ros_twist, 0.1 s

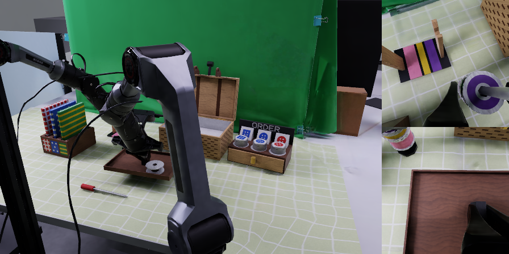R 318 -24 66, 53 2 -84, 4 -100 1, 12. L 452 118 86, 54 -21 -82, -37 -93 0, 63. Camera -370 -413 490, 87 31 -39, 34 -94 0

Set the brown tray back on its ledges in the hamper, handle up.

right_twist: {linear: {x: 0.064, y: -0.024, z: 0.163}, angular: {x: 0.00, y: 0.00, z: 0.00}}
right_gripper: {position: 0.000}
left_twist: {linear: {x: -0.094, y: 0.032, z: 0.130}, angular: {x: -0.08, y: -0.06, z: 0.01}}
left_gripper: {position: 0.063}
